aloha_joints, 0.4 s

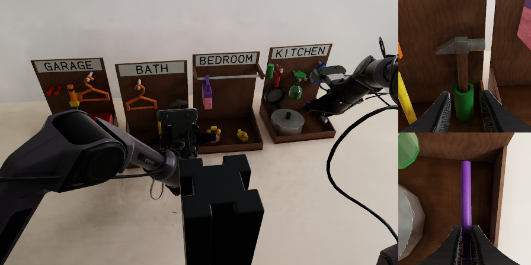R joints -25 130 -94 25 33 -45, 531 -411 55, 49 9 -87, 18 -98 0, 8. L joints -52 139 -81 -62 -59 32, 480 -4 81, 98 2 -19, 2 -100 1, 29. Camera -132 -8 579, 76 -5 -65, -7 -100 0
[-0.905, 2.428, -1.407, -1.081, -1.027, 0.550, 0.29, -0.429, 2.268, -1.638, 0.432, 0.583, -0.792, 0.08]

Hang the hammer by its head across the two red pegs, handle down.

[-0.810, 2.512, -1.576, -1.049, -0.921, 0.620, 0.28, -0.429, 2.268, -1.638, 0.432, 0.583, -0.792, 0.00]
